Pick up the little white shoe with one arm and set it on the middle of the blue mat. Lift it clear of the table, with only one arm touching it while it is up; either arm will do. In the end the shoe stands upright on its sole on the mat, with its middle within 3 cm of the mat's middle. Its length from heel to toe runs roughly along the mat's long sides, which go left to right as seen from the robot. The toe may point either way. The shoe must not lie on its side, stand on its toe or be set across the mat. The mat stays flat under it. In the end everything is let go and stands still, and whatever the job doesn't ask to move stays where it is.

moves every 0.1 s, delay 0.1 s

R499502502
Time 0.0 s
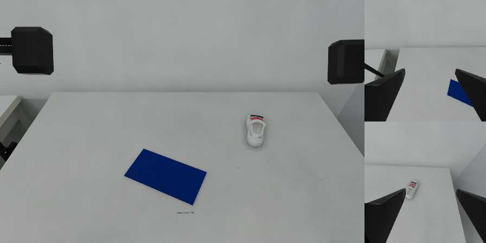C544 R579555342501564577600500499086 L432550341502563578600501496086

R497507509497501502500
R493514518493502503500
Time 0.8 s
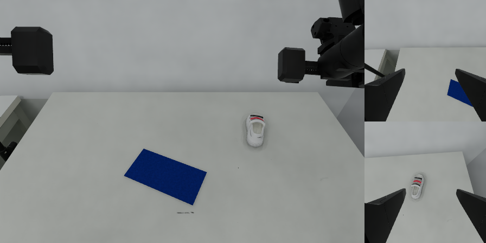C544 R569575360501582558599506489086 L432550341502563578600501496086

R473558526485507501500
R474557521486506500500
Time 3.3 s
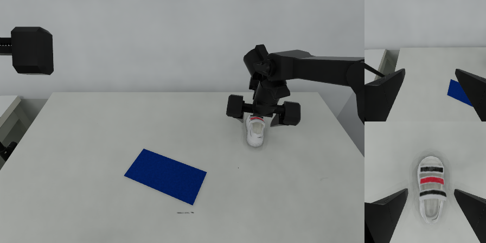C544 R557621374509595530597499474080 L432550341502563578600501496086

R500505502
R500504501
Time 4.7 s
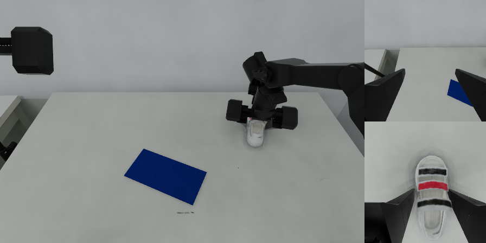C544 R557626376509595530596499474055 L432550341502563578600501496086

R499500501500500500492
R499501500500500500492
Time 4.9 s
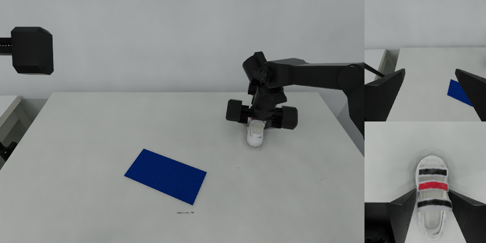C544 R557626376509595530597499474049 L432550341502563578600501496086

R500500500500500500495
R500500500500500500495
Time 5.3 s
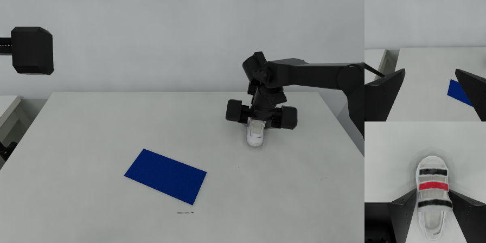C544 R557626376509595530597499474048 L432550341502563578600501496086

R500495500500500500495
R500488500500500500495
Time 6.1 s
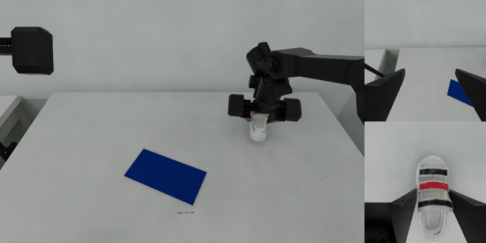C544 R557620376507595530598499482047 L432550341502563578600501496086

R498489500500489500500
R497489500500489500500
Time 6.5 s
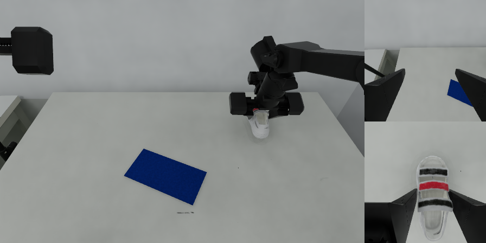C544 R556616376501595530600500498047 L432550341502563578600501496086

R495490499501490500500
R493489497500487500500
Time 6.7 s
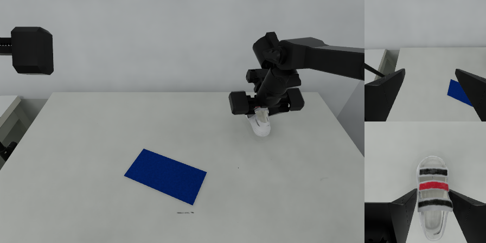C544 R555614375498595531600500506047 L432550341502563578600501496086

R495490498500490500500
R498495499501496500500
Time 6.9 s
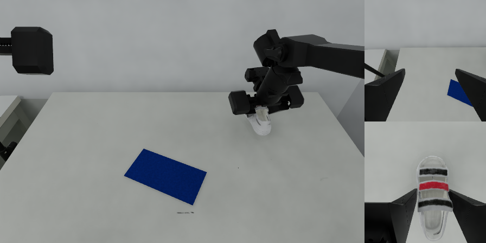C544 R554612375496595530599500515047 L432550341502563578600501496086

hold
hold
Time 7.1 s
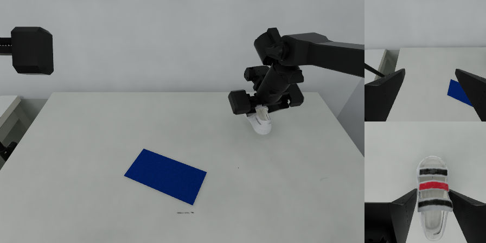C544 R554611375495595530599500516047 L432550341502563578600501496086

R500498501
R500498501
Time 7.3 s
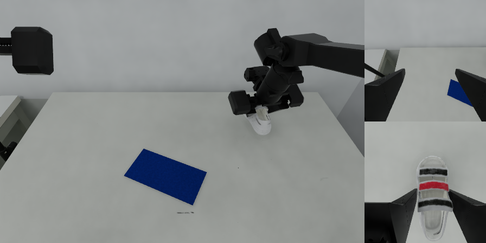C544 R554611375495595530599500516047 L432550341502563578600501496086

hold
hold
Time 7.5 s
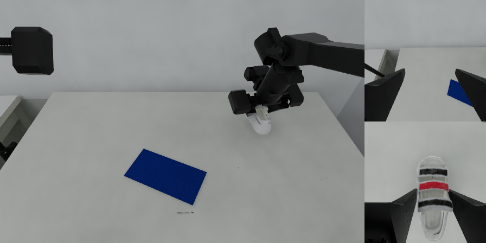C544 R554611375495595531599500516047 L432550341502563578600501496086

hold
R490500498500496500500
R463500490500487500500
R429501478499474500500
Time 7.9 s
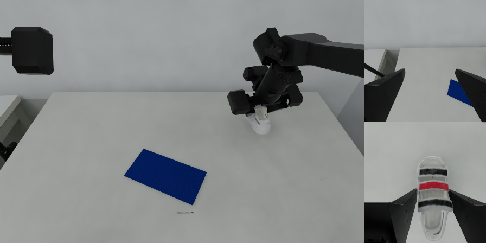C544 R549611374493595530597500522047 L432550341502563578600501496086

R403501463499464500500
R393501449499459500500
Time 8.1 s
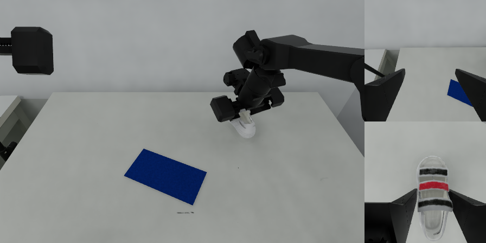C544 R535611369488595528592500539047 L432550341502563578600501496086

R396501439500458500500
R409502435500461500500
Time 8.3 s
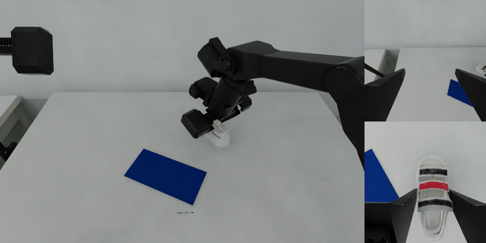C544 R513611358480595523577501564047 L432550341502563578600501496086

R431501442500469501500
R460501461500481501500
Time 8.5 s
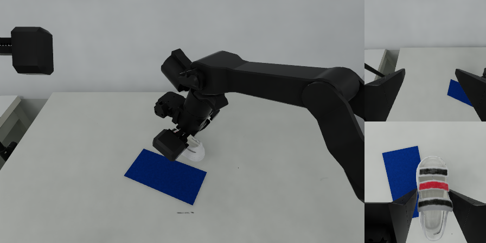C544 R496611345474595517557501582047 L432550341502563578600501496086

R485501484500492500500
R498500498
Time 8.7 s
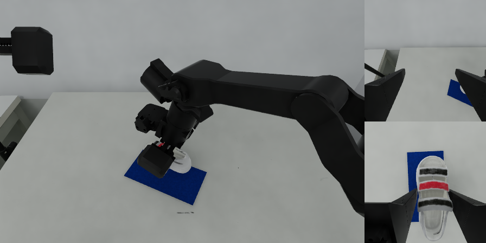C544 R489611338472595513548502588047 L432550341502563578600501496086

hold
hold
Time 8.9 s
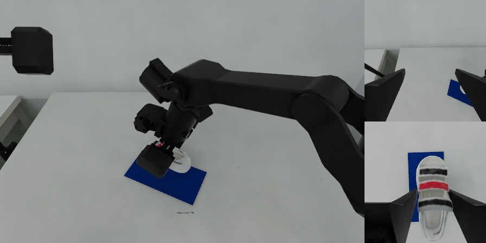C544 R489611338472595514547501588047 L432550341502563578600501496086

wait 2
R497506500
R495510499500498500500
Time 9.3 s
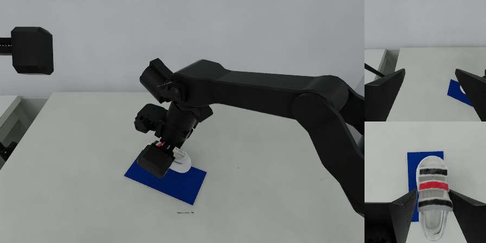C544 R489611338472595514547501588047 L432550341502563578600501496086

R495509498
R496508499500498500500
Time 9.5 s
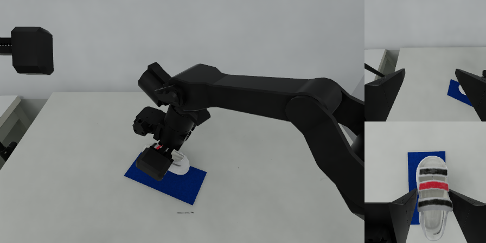C544 R488614338472595513546501589047 L432550341502563578600501496086

R497508499
R497510499500498500500
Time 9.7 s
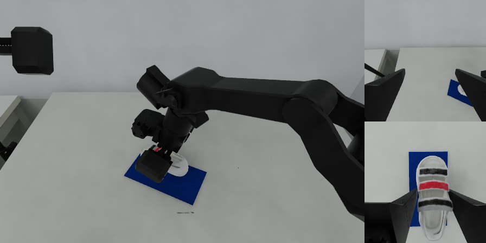C544 R488615338472595513545501589047 L432550341502563578600501496086

R498506500
R498505500
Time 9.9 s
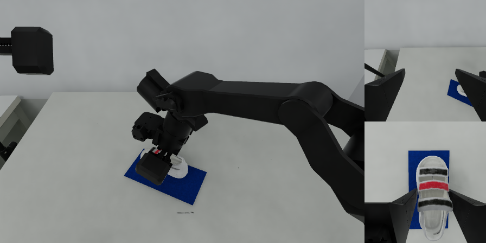C544 R487617338472595513544501590047 L432550341502563578600501496086

R498506500500499500500
R498507500
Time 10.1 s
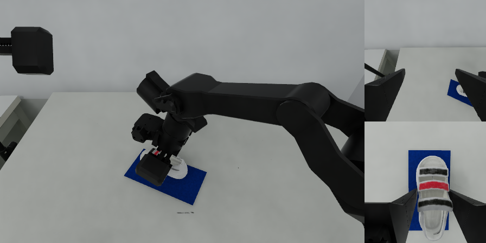C544 R487618338472595513544501590047 L432550341502563578600501496086

R499507499500499500500
R499505500
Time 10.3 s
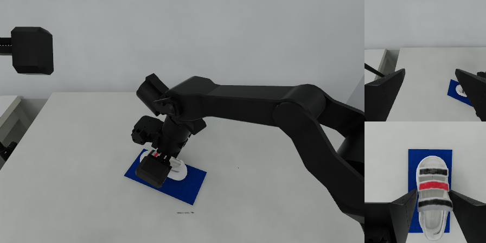C544 R487619337472595513543501590047 L432550341502563578600501496086

R499504500
R500504500
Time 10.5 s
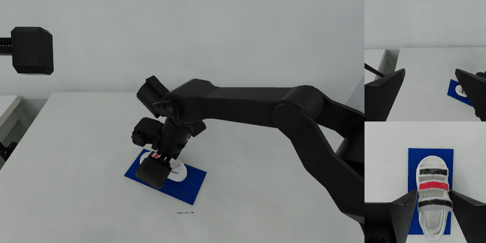C544 R487620337472595512543501590047 L432550341502563578600501496086

R500505499
R500505500
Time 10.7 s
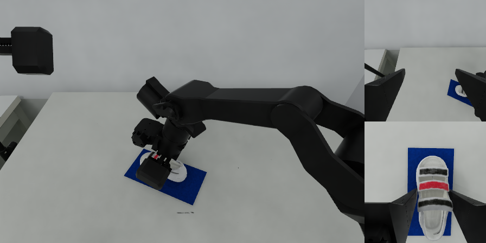C544 R487622337472595512543501590047 L432550341502563578600501496086

R499504500
R500505500
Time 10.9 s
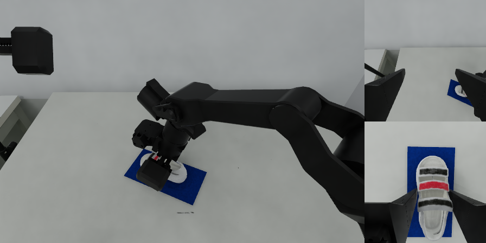C544 R487622337472595512543501590047 L432550341502563578600501496086

R500505500
R500505499
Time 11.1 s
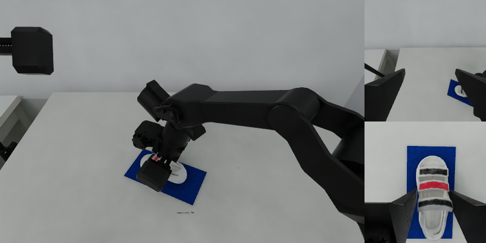C544 R487623337472595512543501590047 L432550341502563578600501496086

R500505500
R500504500
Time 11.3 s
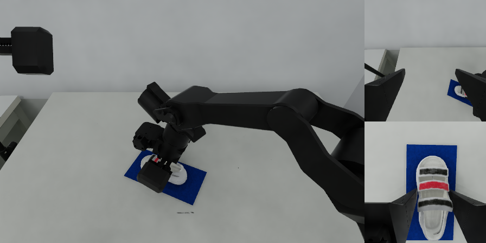C544 R487624337472595512543501590047 L432550341502563578600501496086

R499503500
hold
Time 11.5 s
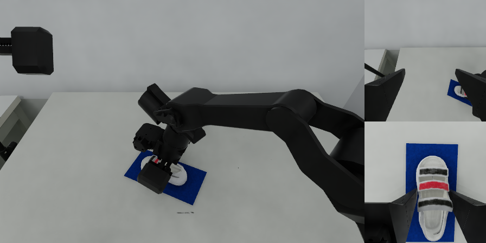C544 R487625337472595513543501590047 L432550341502563578600501496086

hold
hold
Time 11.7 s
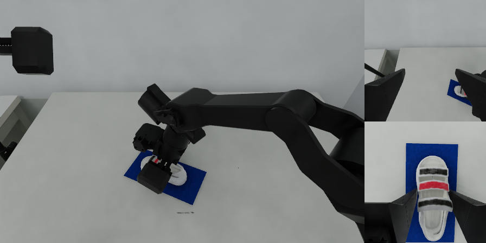C544 R487625337472595513543501590047 L432550341502563578600501496086

hold
R500500499500499500514
R500499500500499500507
R501500500499500500517
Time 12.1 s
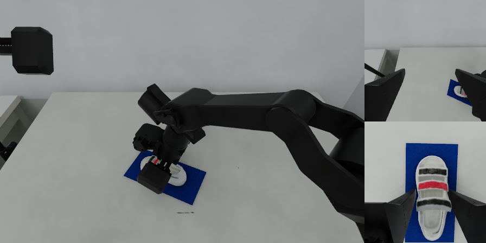C544 R487625337472595512543501591055 L432550341502563578600501496086

R500499500500500500510
R502493500500500500527
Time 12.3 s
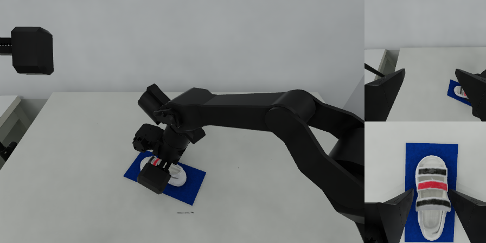C544 R486625337472595512542501591065 L432550341502563578600501496086

R504489498500500500515
R505484498500500500508
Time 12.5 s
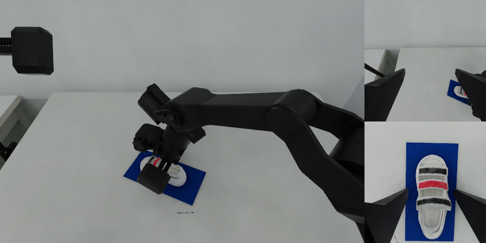C544 R487623337472595512542501591088 L432550341502563578600501496086

R505485498
R505485498
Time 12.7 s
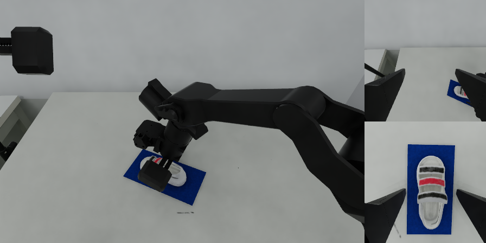C544 R488621337472595512542501591086 L432550341502563578600501496086

R503489499
R503488498
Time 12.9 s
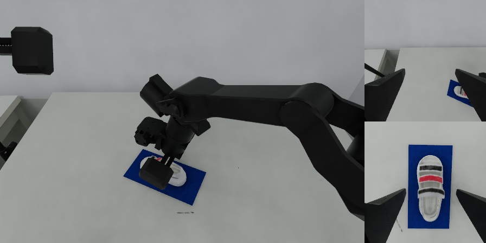C544 R489618336472595512542501591086 L432550341502563578600501496086

R504487498
R504485498
